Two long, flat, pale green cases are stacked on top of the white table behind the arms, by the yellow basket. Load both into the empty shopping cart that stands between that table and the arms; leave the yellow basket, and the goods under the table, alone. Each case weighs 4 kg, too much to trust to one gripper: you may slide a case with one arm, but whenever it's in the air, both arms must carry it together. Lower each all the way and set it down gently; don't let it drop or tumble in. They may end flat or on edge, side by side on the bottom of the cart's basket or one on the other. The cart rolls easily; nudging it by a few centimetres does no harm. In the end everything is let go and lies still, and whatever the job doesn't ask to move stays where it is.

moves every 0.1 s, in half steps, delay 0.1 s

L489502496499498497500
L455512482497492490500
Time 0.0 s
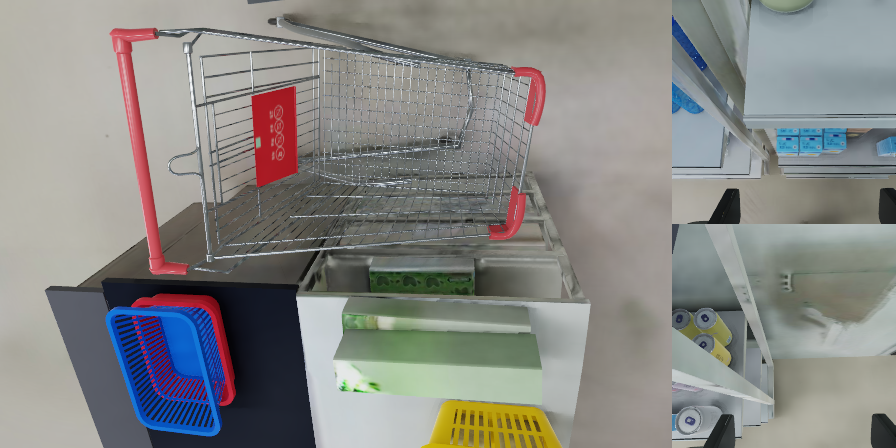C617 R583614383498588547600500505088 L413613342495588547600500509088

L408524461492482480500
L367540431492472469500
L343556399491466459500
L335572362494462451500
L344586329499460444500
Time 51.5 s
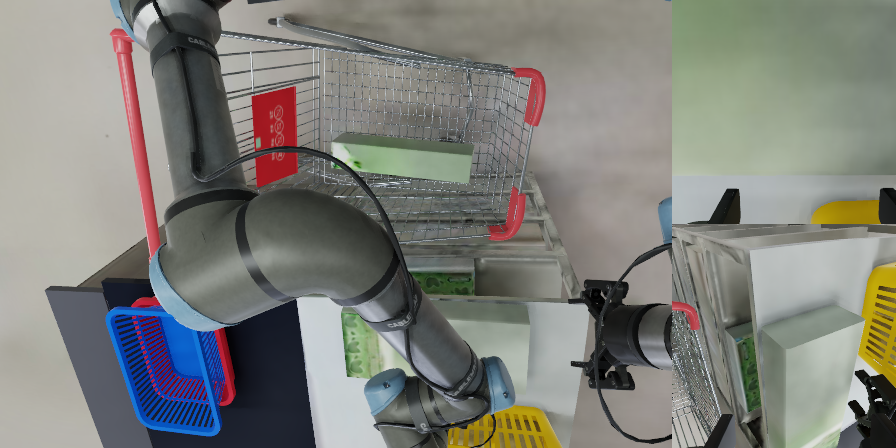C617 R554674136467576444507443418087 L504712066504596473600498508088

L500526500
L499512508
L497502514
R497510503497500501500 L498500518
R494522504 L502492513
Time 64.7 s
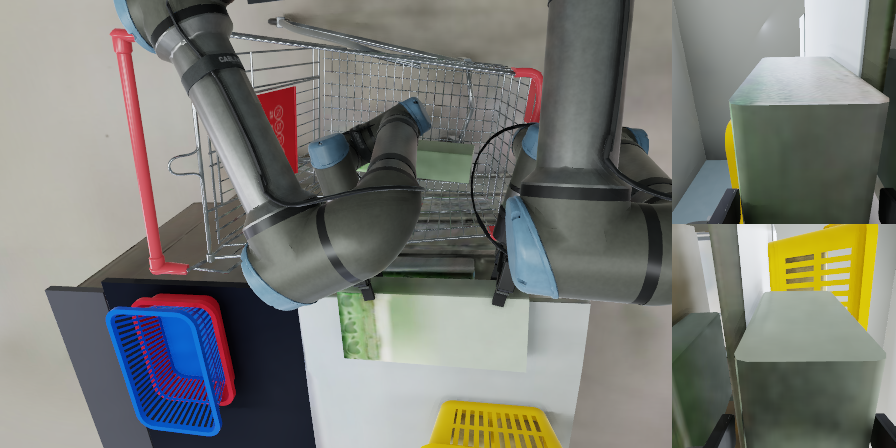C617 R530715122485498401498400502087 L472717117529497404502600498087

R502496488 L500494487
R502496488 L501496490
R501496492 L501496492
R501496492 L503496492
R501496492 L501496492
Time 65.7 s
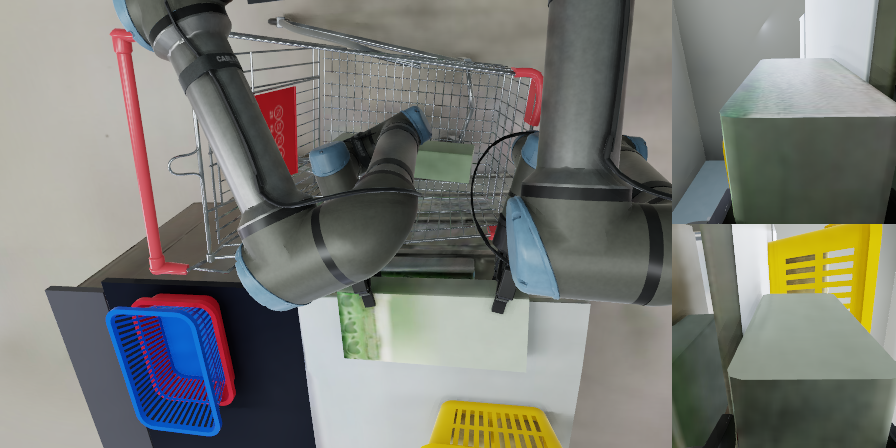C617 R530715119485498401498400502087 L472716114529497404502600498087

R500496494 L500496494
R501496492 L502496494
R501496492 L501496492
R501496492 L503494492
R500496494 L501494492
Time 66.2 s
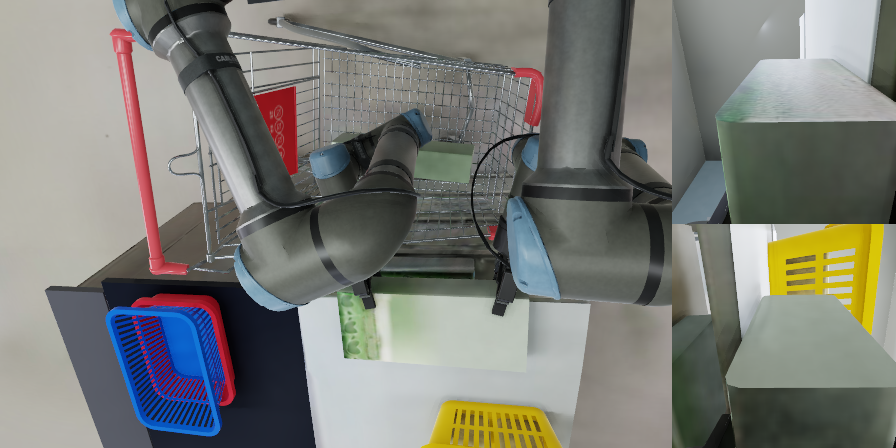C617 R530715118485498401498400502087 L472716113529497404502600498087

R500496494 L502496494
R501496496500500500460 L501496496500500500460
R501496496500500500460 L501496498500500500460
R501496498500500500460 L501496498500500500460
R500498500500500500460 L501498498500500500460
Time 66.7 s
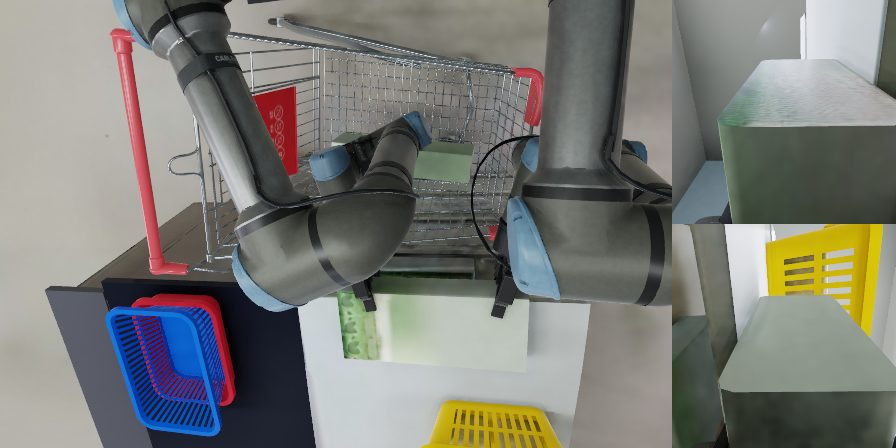C617 R530715117485498401498400502078 L472716112529497404502600498078

R501496498500502500460 L501498498500500500460
R501498498500500500460 L501498498500500500460
R501498498
hold
hold
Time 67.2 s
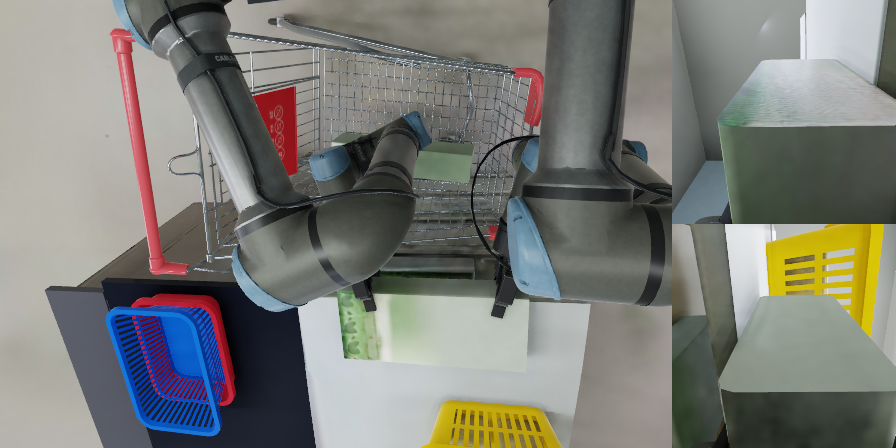C617 R530715117485498401498400502078 L472716112529497404502600498078

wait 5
R501486496510500501490 L501488496510500501490
R500476494521500501490 L500478494521500501490
R501468492529500502490 L501470492529500502490
R499478496516500502490 L499480496519500500490
R500478494518500502490 L500480494519498500490
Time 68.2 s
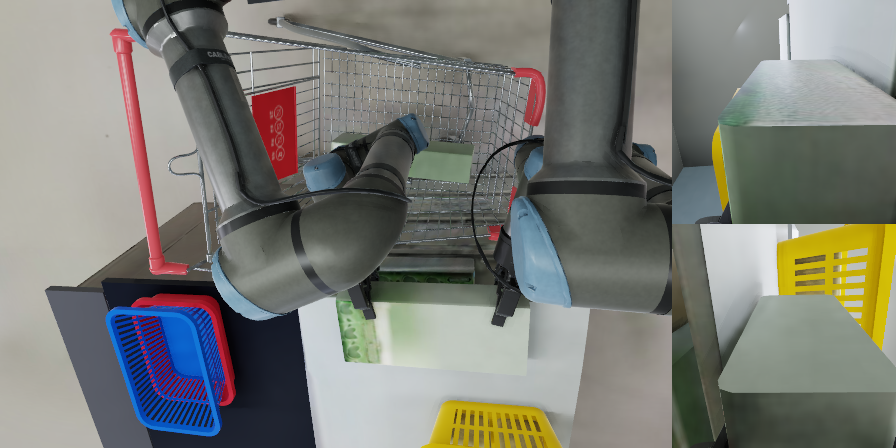C617 R530711116485512402499401488078 L472712110529511405500599512078

R501476492520500503490 L501478492521498501490
R500470487528500504490 L500470487529500502490
R501478492516500502490 L500480494518500502490
R501478492518500502490 L501480492519500500490
R500476489523500502490 L501478490521498501490
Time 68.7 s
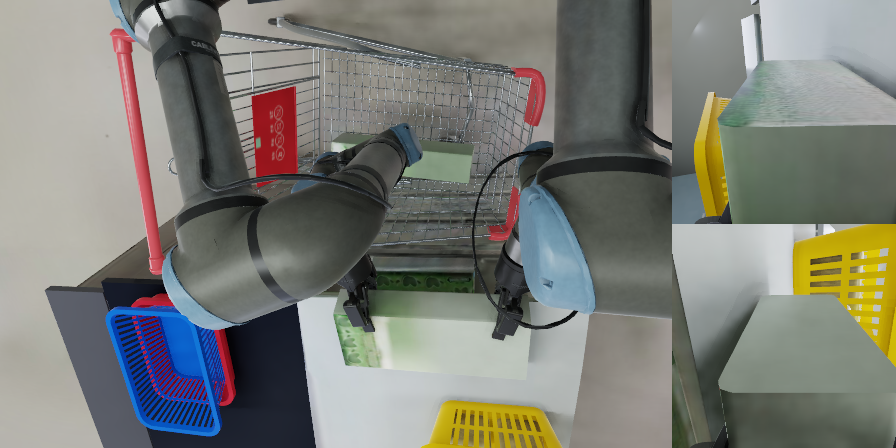C617 R530707114485527405500404473078 L473708108529527408499596527078

R501470485529500502490 L500472487529500502490
R501472485529500502490 L500474487529500502490
R501470485531498503490 L500472487531500503490
R500472487528498504490 L500476487529500502490
R500474487528498504490 L500476487529500502490
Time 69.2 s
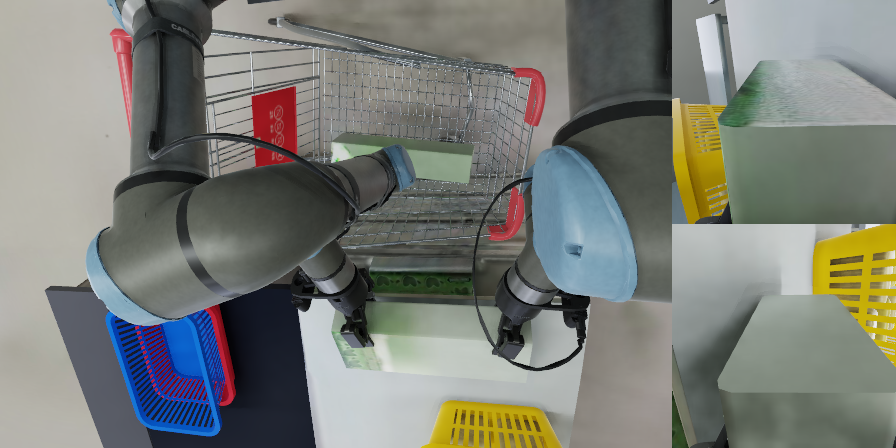C617 R531702111484547413502412452078 L473703105529547416497588548078

R499472485530500504490 L501474485532500501490
R500474487526500503490 L500476487527500501490
R500474487528500504490 L500476489529500502490
R501472485531500503490 L500474487531500503490
R500474487526500503490 L500476489529498502490
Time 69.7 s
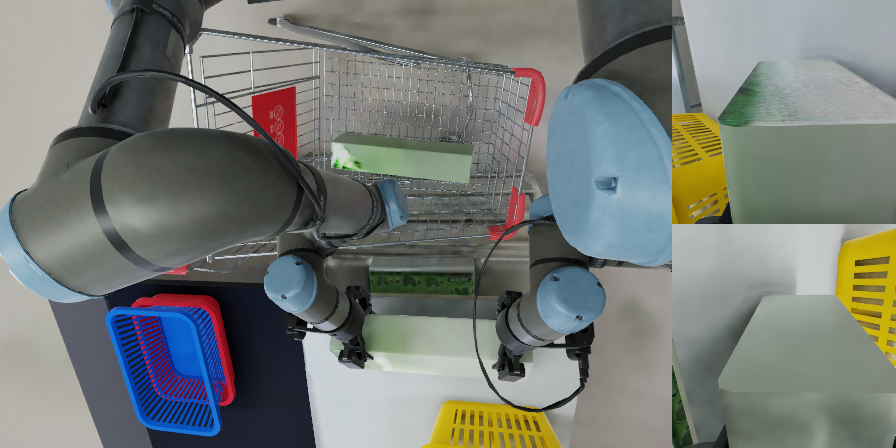C617 R531697108483569429505429430078 L473698103528568432495571570078

R500472487529498502490 L500474487529498502490
R501468485533498503490 L501470485533500501490
R500474487526498503490 L501474490525500501490
R500472489525500502490 L501474490525500501490
R500474489530500504490 L501474490529500502490
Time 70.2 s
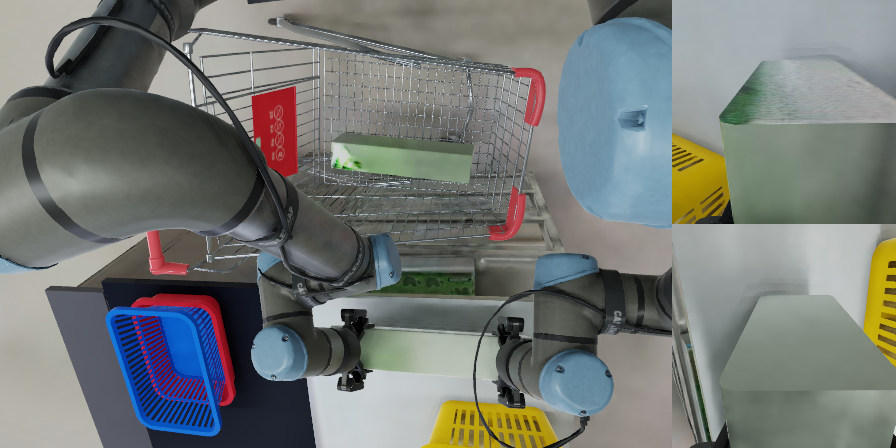C617 R531693106482583446506447416078 L473695101527582450493554584078

R500466487541500504490 L502468488542500502490
R500468489541500504490 L501468490542500502490
R498476493541498504490 L500474494542500502490
R499482496543498505490 L501480496541500504490
R499488502543498505490 L500484500541498504490
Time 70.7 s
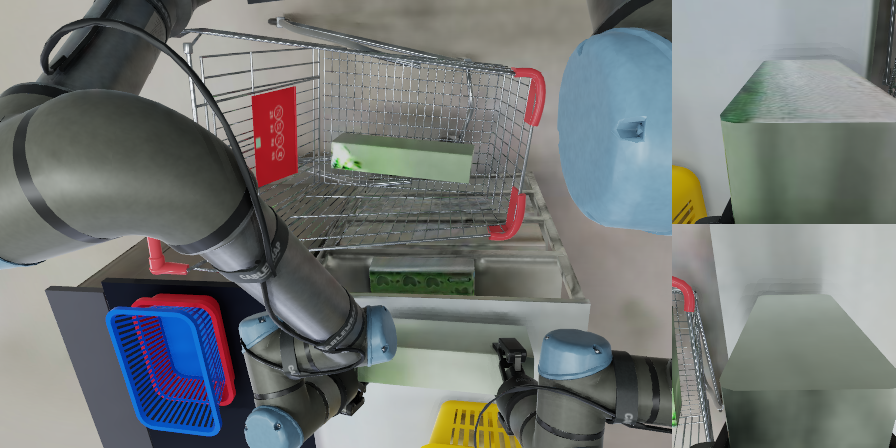C617 R531688105480595478508479403078 L473690100524595482492521597078

R499488502543500505490 L501486503542498502490
R499492502526500503490 L501492503527498501490
R499496497510500501490 L501496498511500500490
hold
R499496496 L501498496
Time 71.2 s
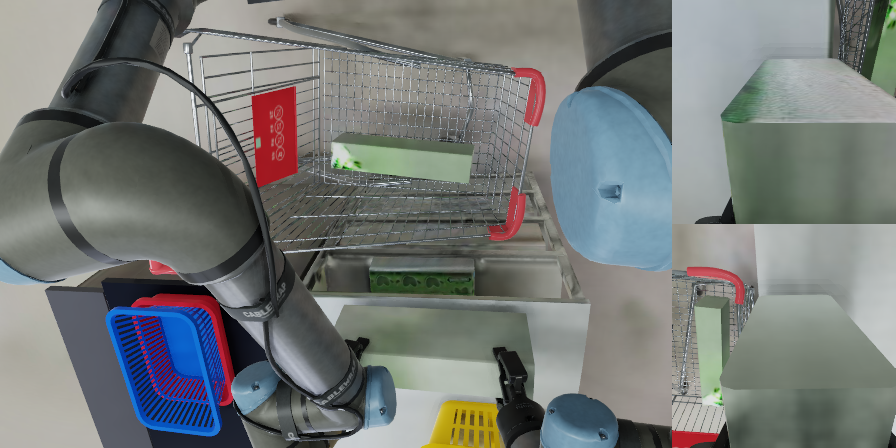C617 R531687106478597497508499400078 L473688101523597500491502600078

R499496496 L501498496
R499496496 L501498496
R501496498 L501498496
R501496498 L501498496
R501496498 L501498496
R499496496 L501498496
R499496497 L501498496
R499496497
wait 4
R495496509 L496498511
R491496520 L492498523
R487498529 L488498534
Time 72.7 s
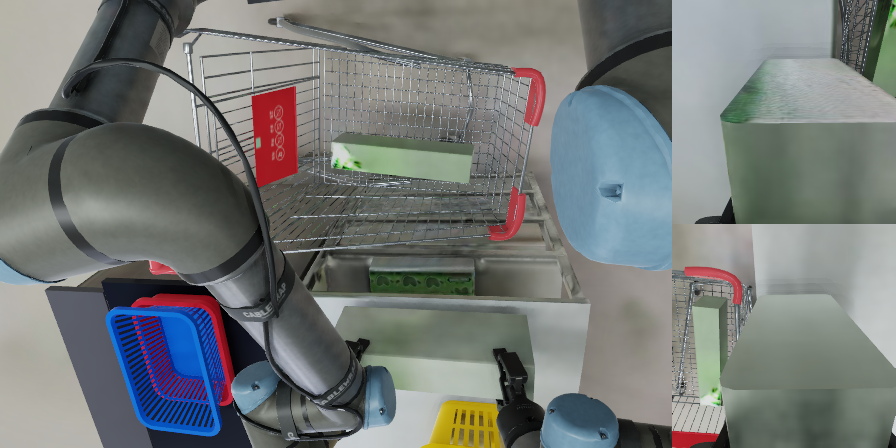C617 R530686107478597496509498400078 L472688102523597500491502600078

R485498529498502499490 L486498533500502500490
R485498529 L486498533
R485496529 L488496534
R487496529 L488496534
R489498526501502498490 L489496532501502498490
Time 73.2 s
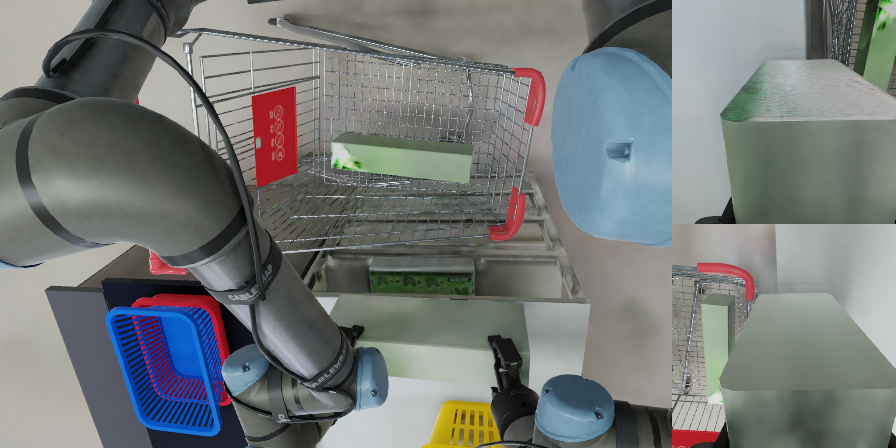C617 R527686114478598496508497400078 L469688109523597500492502600078

R489502526 L489500532
R489504526 L489502532
R487506529 L488504534
R488506528500502500490 L487504531
R488506528 L489504532
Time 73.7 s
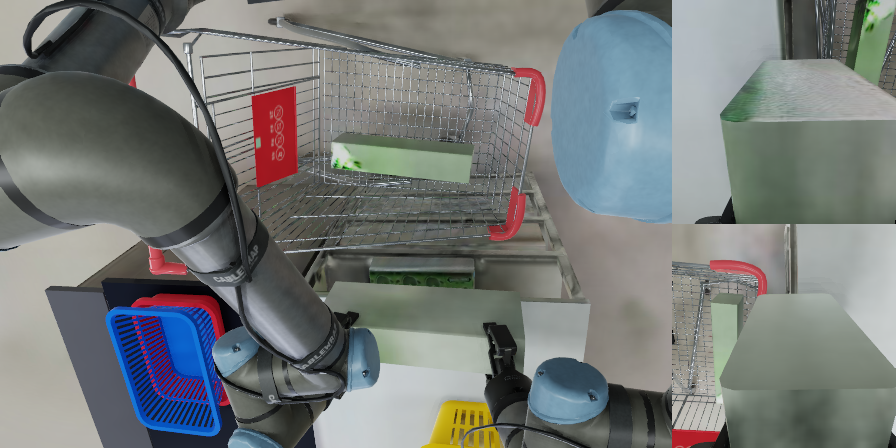C617 R525687120479598496507498400078 L467689116524597500494502600078

R488506528 L489504532500502500490
R488504528 L488504534
R489504526501502498490 L489504532
R489508524 L487510529
R487514523 L488514528
